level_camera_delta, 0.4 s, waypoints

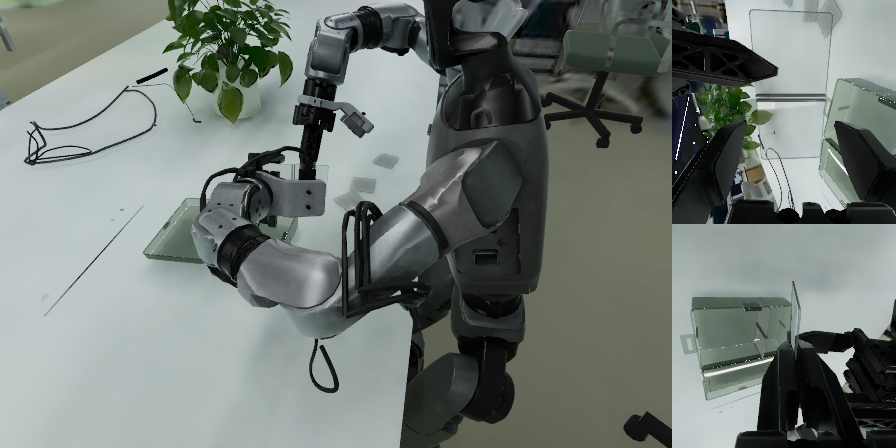R -49 383 581, -20 87 -44, 0 -45 -89, 1. L -90 395 560, 17 43 89, -7 90 -43, 66. Camera 563, 0 65 76, 100 0 0

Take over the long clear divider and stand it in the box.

R436562517546520488499 L518472419509512504501
